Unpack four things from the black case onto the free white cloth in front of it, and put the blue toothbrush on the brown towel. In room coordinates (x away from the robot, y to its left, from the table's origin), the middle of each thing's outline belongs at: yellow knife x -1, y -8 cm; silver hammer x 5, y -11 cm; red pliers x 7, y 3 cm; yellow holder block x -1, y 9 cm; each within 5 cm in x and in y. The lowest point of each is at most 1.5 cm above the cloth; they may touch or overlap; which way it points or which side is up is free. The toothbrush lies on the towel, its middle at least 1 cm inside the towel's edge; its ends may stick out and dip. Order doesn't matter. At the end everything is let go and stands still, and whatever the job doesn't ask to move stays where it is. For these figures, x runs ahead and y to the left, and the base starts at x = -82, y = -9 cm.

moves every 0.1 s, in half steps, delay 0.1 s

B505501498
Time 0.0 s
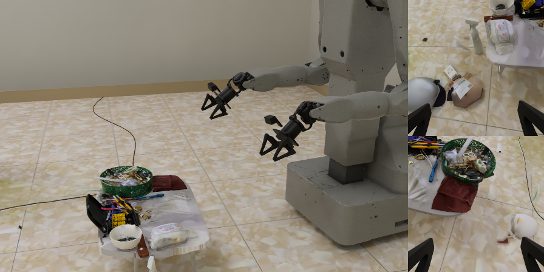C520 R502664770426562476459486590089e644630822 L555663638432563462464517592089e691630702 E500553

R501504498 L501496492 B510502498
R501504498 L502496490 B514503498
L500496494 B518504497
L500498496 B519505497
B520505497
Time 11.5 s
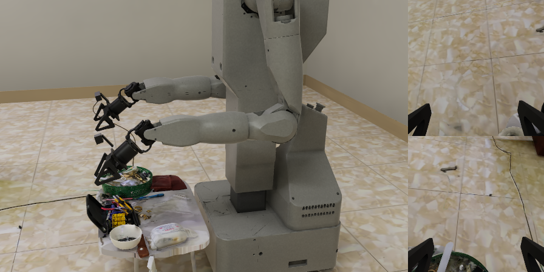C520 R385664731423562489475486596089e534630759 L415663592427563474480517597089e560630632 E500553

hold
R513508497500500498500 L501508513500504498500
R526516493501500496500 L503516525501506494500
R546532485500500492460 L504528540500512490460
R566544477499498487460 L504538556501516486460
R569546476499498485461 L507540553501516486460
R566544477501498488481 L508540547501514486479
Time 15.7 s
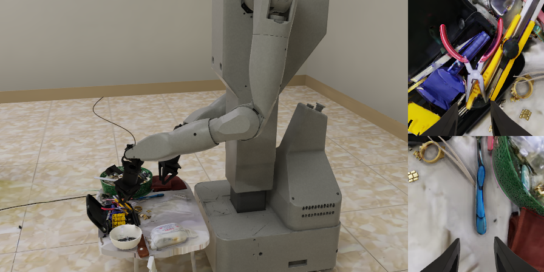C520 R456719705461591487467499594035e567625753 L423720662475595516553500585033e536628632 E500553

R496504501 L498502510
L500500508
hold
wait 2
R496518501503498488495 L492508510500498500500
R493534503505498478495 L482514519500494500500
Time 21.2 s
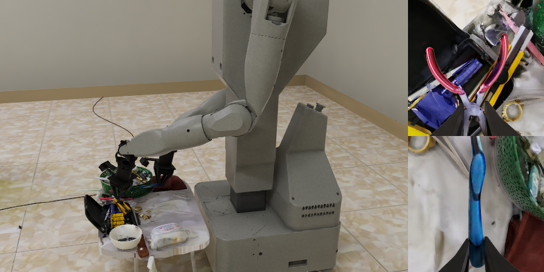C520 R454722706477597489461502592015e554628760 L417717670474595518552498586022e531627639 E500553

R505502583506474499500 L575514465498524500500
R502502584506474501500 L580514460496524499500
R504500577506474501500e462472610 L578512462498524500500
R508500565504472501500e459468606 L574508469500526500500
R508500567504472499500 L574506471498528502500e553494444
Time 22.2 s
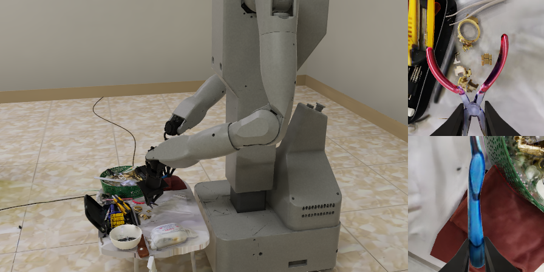C520 R461723730485597481428502569015e542617800 L449720662483595527582498557022e552626614 E500553

R492496558504482501500e461464559 L550510466498514500500
R493496560503476503500 L560508476500522500500
R501498564504474501500 L564504479500526500500
R501502574506472501500 L557516482500520500500
R502504566504472501500 L540526478498512500500
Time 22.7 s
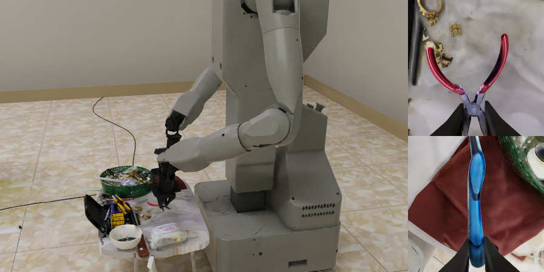C520 R463724744490597480414501552015e534608814 L463722656488595529591499540022e559623603 E500553

R498502557504476501500 L525524487500510500500
R492498539504486501500 L514514493
R490508528502492502500 L507518495
R494518517 L502522498
R505522515502496500500 L504526499
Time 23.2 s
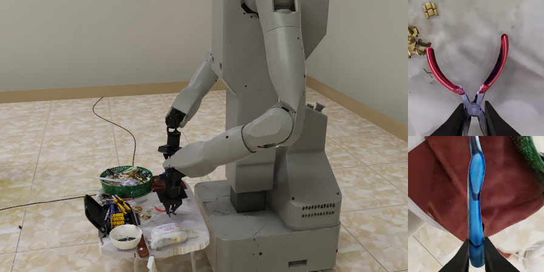C520 R462725753491597480409500541015e529603820 L468727653490595529593499536022e561622601 E500553

R504514509 L503518503
R498510498 L500512508
R493512496 L496512507
R495514497 L497516505
R498516498 L499518504
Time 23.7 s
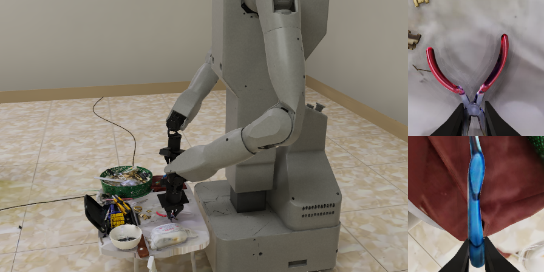C520 R463728754491598481408500540015e529604819 L469731652490595529593498536022e561622602 E500553

R500516498 L495516505
R498510498 L493510505
R497504495 L493504505
R497500497 L493500503
R497500497500498500517 L493500503500498500514
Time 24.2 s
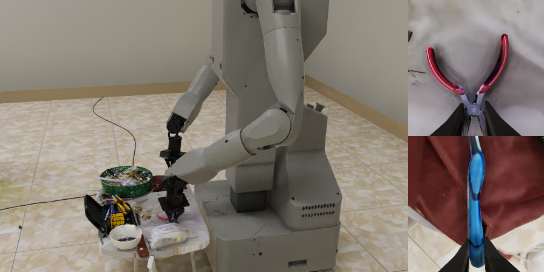C520 R464731754491598481408500540015e529605818 L469733653490595529593498536022e560623604 E500553

R497500497500498500517 L493500503500498502513
R496500499500500500512 L495498503500500502510
hold
hold
hold
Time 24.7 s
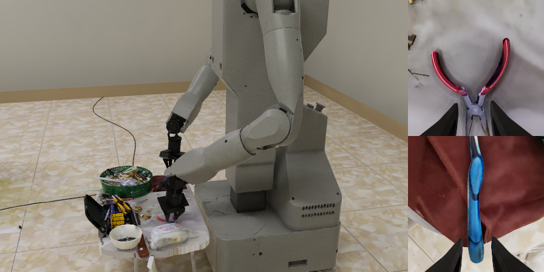C520 R464731754492598481408500540029e528604818 L468733653489595529593499537033e560623604 E500553

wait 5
R500480498 L500490498
R500458498 L500478500
R487434483502492500500 L500456502
R475422472504486501500 L501442496
R462444457505480503512 L496442489
R448466440503478505512 L491450484
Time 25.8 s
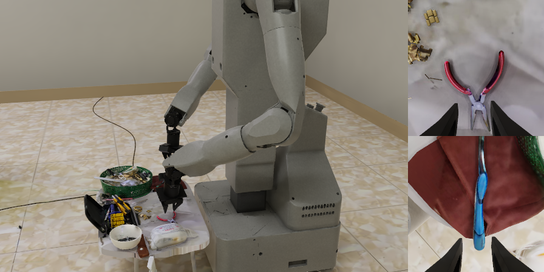C520 R462720749494598482406501534032e526602821 L466724655489595530594500535033e561622601 E500553

R445478433503478505508 L485454484
R447484431503478505500 L475460482504498501529
R447486431503478505500 L465468480506496501529
R447488433505480505500 L456470474505496503517
R445486433505480505500 L451474473505498503500
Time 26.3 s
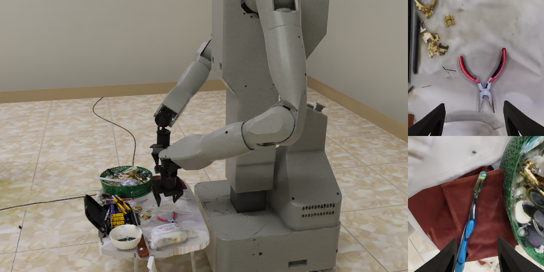C520 R453716734495599484401498514041e513605814 L463715652489594532593499537060e561620597 E500553

R445486431503478503500 L453482473507498504500
R445486431503478503500 L451488471505498503500
R441486432503478505500 L453488471505498503500
R444486429503478505500 L452486475506498501500
R450486430503478505500 L450486475506496501500
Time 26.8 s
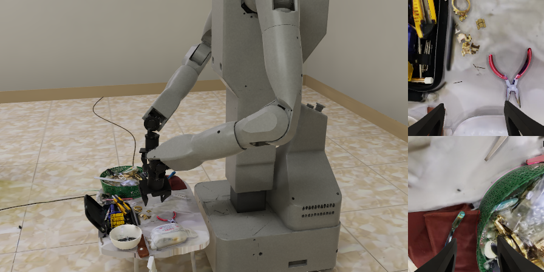C520 R443714719497599488400496495041e500608803 L452711645486592536593499538061e555619595 E500553

R450486428503478505500e453512441 L448488475505496503500
R450486428503478505500e454512439 L449486479507498504500
R454490429503478503500 L453486482507498504500
R454488427503478503500 L449486481507498504500
R450486428503478505500 L449486479505498503500
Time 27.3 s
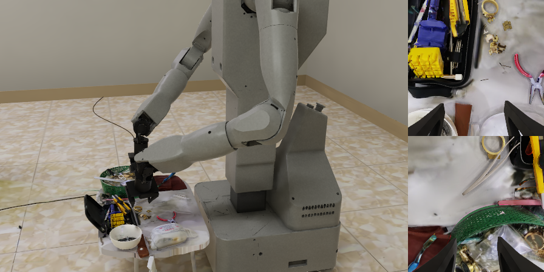C520 R433713702498600492404495474041e487610788 L440708638483590540592499540061e547618595 E500553

R448484429503478505500 L449486479506498501500
R452486430503478503500 L451486481508498502500
R452486428503478503500 L453490482507496504500
R452486428503478505500 L456490484505496503500
R469488452502486502500 L475494495
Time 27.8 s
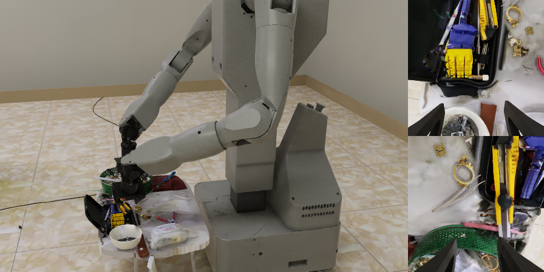C520 R423711688497600494410495457041e477610774 L430706633481588544591499541061e540618595 E500553

R473496462502488502500 L481504504
R477506466503488503500 L482512508
R477512473506488501500 L482514508
R484504470502490500500 L484508509504500501500
R493508476500494500500 L488508510
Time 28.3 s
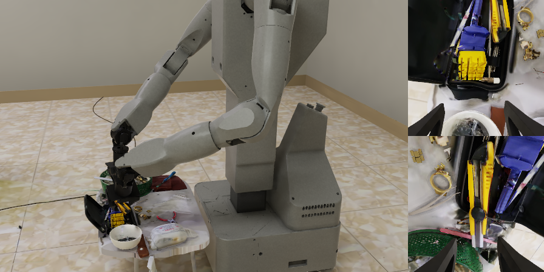C520 R417712680496600497415495448041e472609764 L425708632480587545591499542061e536618598 E500553

R492512490 L494512509
R497516497 L498512510
R498516502 L497510512
R498516502 L496510509
R498514498 L496508509
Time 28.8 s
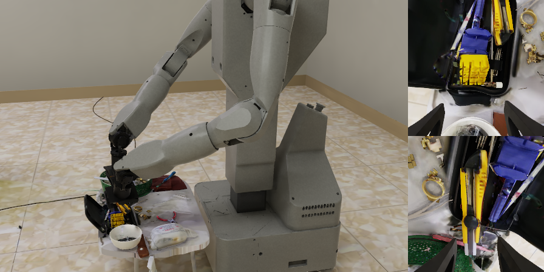C520 R416715677496600497415495447041e471609759 L424710634480587546591499542061e534619600 E500553

R501514496 L496508509
R503510497 L498506508
R504506499 L499502506
R504502499 L499500504
hold
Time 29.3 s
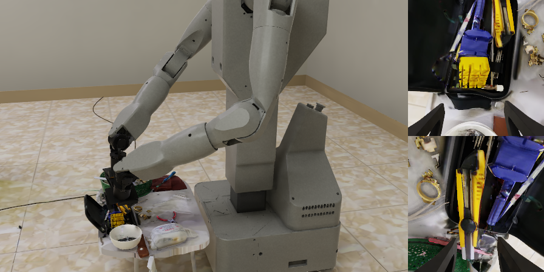C520 R415716676496600497416494447041e472610756 L423711634480587546591499542061e533619601 E500553

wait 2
R508520500
R512540501
R516548501
R518546500
R511538498
R505532497
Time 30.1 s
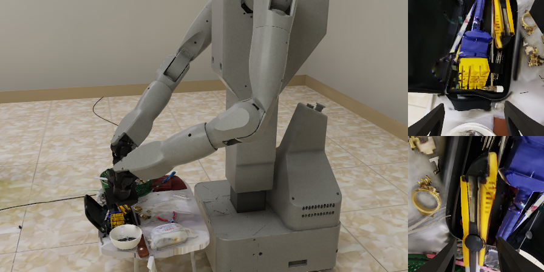C520 R417725677496600496416494447041e474612752 L423711635480587546591499542061e533619601 E500553

R501524496
R501518496
R502508498
hold
R502500502500500500494
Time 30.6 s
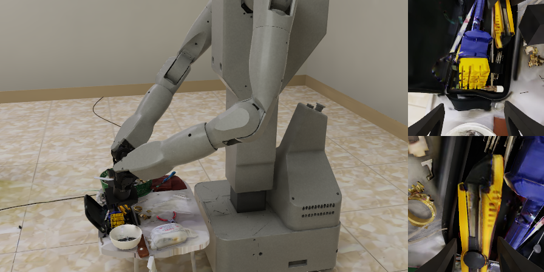C520 R417730677495600496416494447041e475613748 L423711635480587546591499542061e533619601 E500553

R500502502500500500494
R499502504500500500488
R500500502500500500488
R500500500500500500488
R500500500500500500494
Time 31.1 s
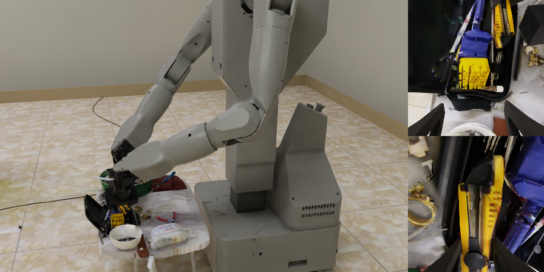C520 R417730676495600496416494447032e475613748 L423711635480587546591499542061e533619601 E500553

R500500500500500500494
R500484502500500500494
R500466500500500500504
R497450503
R492442509
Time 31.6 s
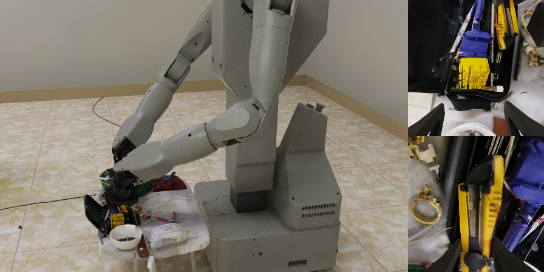C520 R419727676496600496416495446032e475613750 L423711635480587546591499542061e533619601 E500553

R492462510
R484482507
R487494501
R492496500
R494494499
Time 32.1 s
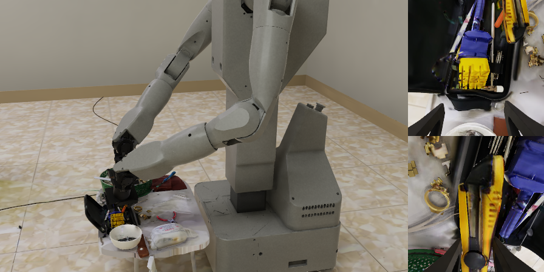C520 R420721677497600496416495446032e474611756 L423711635480587546591499542061e533619601 E500553

R495494497
R494496501
R494498499
hold
hold
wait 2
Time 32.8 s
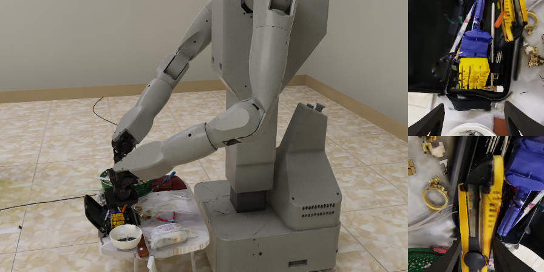C520 R419721677496600496416495446032e474611757 L423711635480587546591499542061e533619601 E500553

R516500501
R532500505500504500500
R557506512500506498500
R580512519499506496500
R578516525501506494500
R578516529501506494500 L497506503
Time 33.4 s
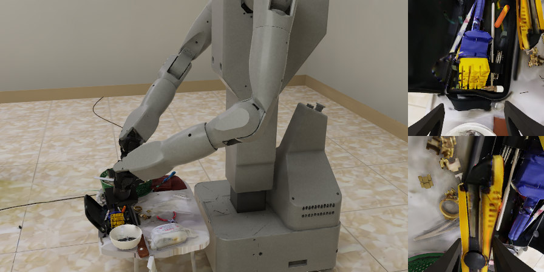C520 R427720677496600496414494450032e477613761 L423711635480587546591499542061e532619601 E500553

R577510523501508496500 L494514507
R577506521499506496500 L494518511
R578508519499506496500 L492522517
R581510522501508496500 L490526518
R581510522501508496500 L490528516
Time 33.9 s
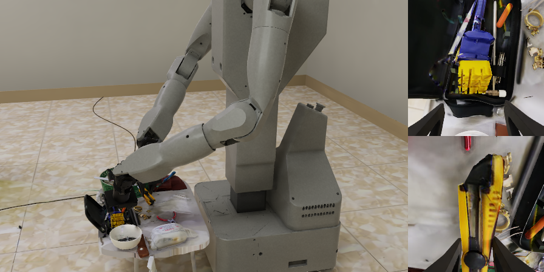C520 R444721681497600497411496454032e485616770 L422716636480587546591499542061e530619604 E500553

R584510520499508496500 L490526518
R584508520499508496500 L490526516
R581508522501508494500 L491526514
R581512522501508494500e560518525 L491522514
R580516519499508496500e567518523 L491520514
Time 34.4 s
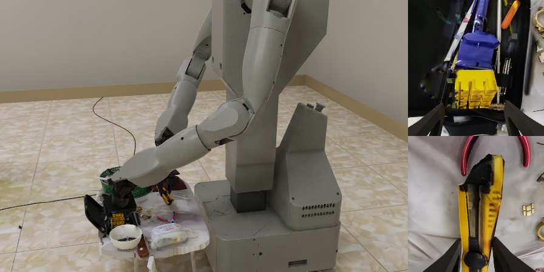C520 R462723684499600497408498460032e494618777 L420722640480587546591499542061e525620609 E500553

R564516516499504496500 L494512511
R552524515501502494500 L494512511
R532528513 L496516509
R515532505 L496516509
R510536502e532514482 L496514511
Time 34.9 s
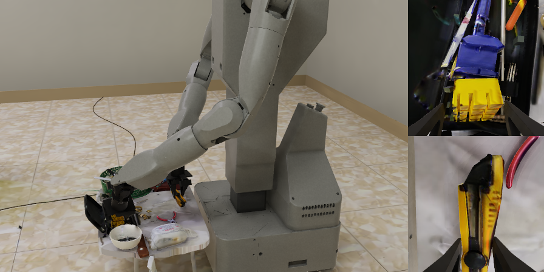C520 R473727687500600496407499463032e503621779 L419727642480587546591499542061e522620613 E500553

R511538498e532516476 L494510509
R519540496 L495508505
R527528498 L497504503
R519512498
R508502500500500498514 L500500500500500502494
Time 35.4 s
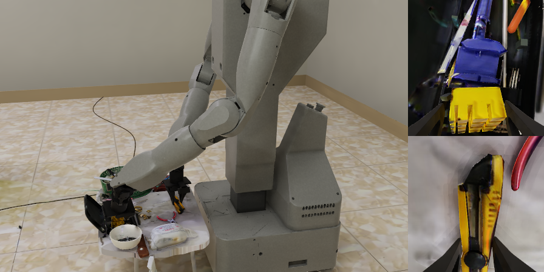C520 R472735688500600497407499464031e507624775 L419729643480586546591499542061e519620616 E500553

R506500499498500498514 L500500500500500502494
R504500499498500498510 L502500500500500500488
R504500499 L500500498500500500488
L500500500500500500488
L500500500500500500488
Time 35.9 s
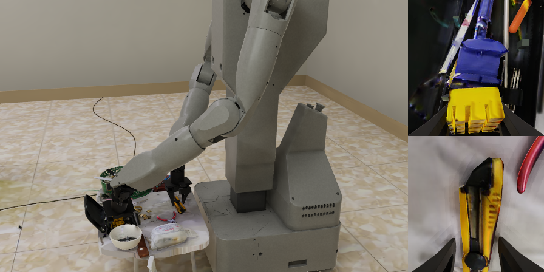C520 R473735687501600497407499464043e507624775 L418729643479586546591499542046e519620616 E500553

L500500500500500500494
L500500500500500500494
L500488502500500500494
L499476504500500500504
L497464505
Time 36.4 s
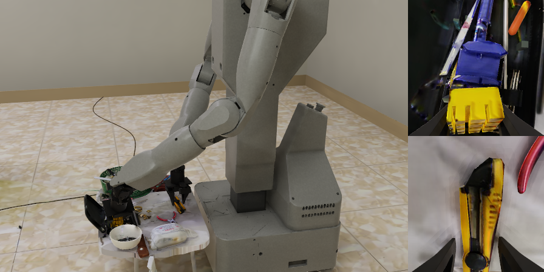C520 R473735687501600497407500464043e507624775 L418727644479586546591500542046e520620615 E500553

L500466502
Re513504497 L506478493
Re515504495 L504482491
L504482493
R505500497 L503482497
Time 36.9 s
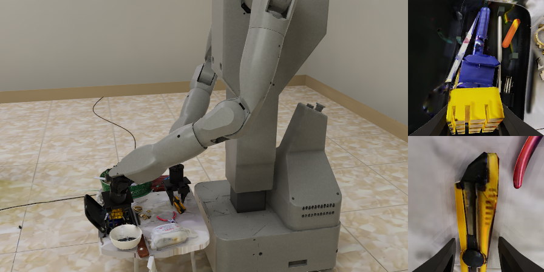C520 R473735688501600496407500465043e509624775 L417720646479586546591500541045e523620612 E500553

R498500498 L501484496
R494500499 L503486497
R498500500 L503484497
L503486497
Re515504497 L503492495
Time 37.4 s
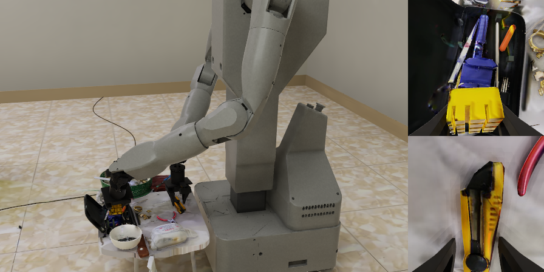C520 R474735687501600496407500464043e509624774 L417716646479586546591500541045e525620610 E500553

Re513504497 L501498494
R504502499 L501500496
R506500499
hold
R494498501
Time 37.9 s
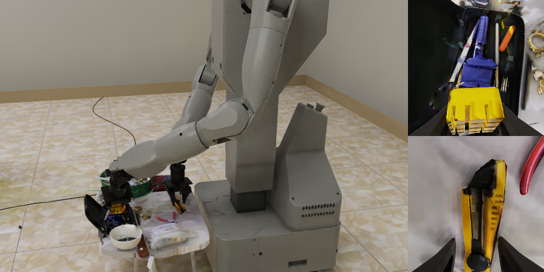C520 R474735687501600496407500463043e511625774 L417716646479586546591500541045e525620610 E500553

R496500501
hold
hold
hold
hold
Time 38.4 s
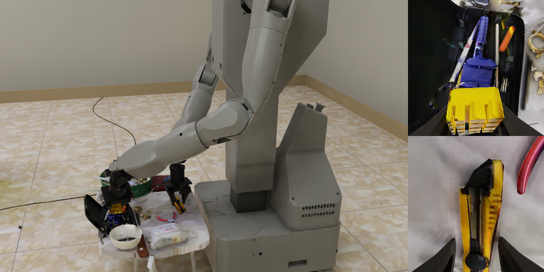C520 R474735687501600496407500464043e511625775 L417716646479586546591500541045e526620609 E500553

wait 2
R499482504 L521500496497500497500
R498466508 L544500497493502496500
R487450512 L569504494489502496500
R476450528 L580506491485502495500
R469448532 L588508492485502493500
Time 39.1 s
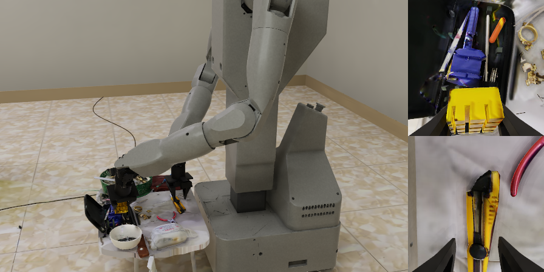C520 R475728686503600495407501463043e510624777 L424715644481589542591500542045e532621606 E500553

R472466525e501492523 L555506500491504496500
R459476518497500503500e504496517 L551504499493502496500
R452478514492502500500 L562502497489502496500
R459480518489500496500 L572496497486502497500
R467486521494500499500 L557504494491502496500
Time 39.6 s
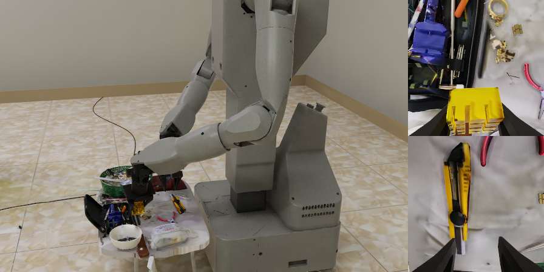C520 R465719689502600491407499464043e508622783 L439715643485593533591500541045e544621600 E500553

R450494524494500501500 L566512500491504494500
R445498519492500498500 L569508505487502495500
R435498515490500498500 L576504508487504495500
R441496516 L554504507491502496500
R438496511492502500500 L552510507485502493500
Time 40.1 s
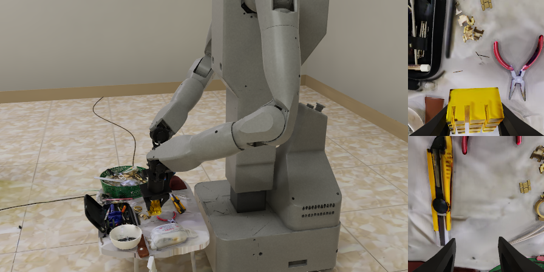C520 R455718692505599484407498463043e505620785 L455716643490596524591500540045e554620596 E500553

R433500508488500497500 L549510509475502491500
R433502508490500498500 L548506516477502491500
R422498500497502503494 L543504519477502491500
R420496481503502507494 L543508517475502491500
R431494469503500507488 L535506518477502493500e505512526
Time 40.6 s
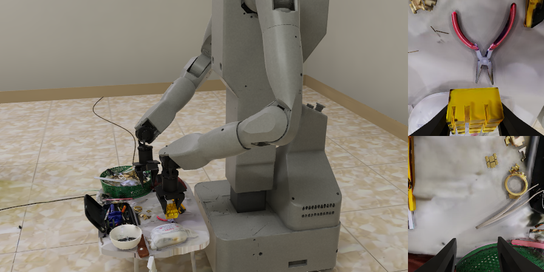C520 R440719696505598479407497464040e499619782 L470720644500600504591499540045e558620597 E500553

R434494457509500508488 L539508521477502491500e505516534
R436500456516500512488 L540510533475500491500
R440500454516500512488 L541512536480500490500
R442496447516500512490 L554522544480500490500e559540623
R439498450518502512495 L560526546478500487500e554532628
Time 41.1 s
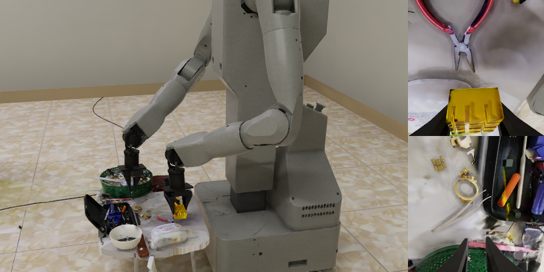C520 R426719686497599489407493463016e490619768 L478721645507598481592501539045e561624608 E500553

R445498453516502510500 L555526540478500487500e541524615
R455502453510500508500 L540528541490500492500
R462508465509500508500 L521524533499500496500
R470514477509500506500 L511520517498500498500e515506554
R480510488507500504500 L499514496e517504555
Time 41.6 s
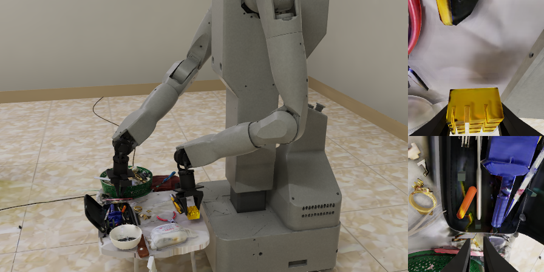C520 R415721677491600501408491463013e483618751 L488728650514594469592499540045e569629629 E500553

R488512491 L499512506
R490512498 L513516534505502497500
R492514500 L509516522e513502554
R494512501 L500514508e513502562
R494512499 L501512515
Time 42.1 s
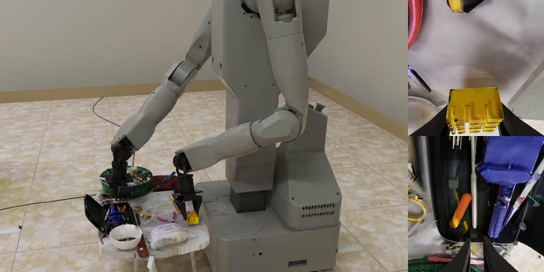C520 R415725676490599503408492462013e483617745 L486731647514593467591501541045e571629637 E500553

R495512495 L507514526
R495508497 L503508515e508498549
R495502497 L499504506e509498543
R494498499 L502502519
R492496500 L503502525504502499514
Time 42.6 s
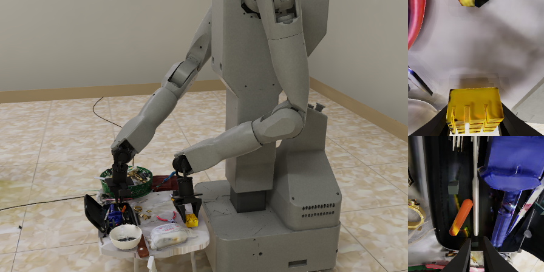C520 R415728676490599503408492462013e483617743 L487732648514594468591501541045e573629645 E500553

R492496500 L498500508502502500513
R492496500 L499500506500502500509
R494498501 L499500504
hold
hold
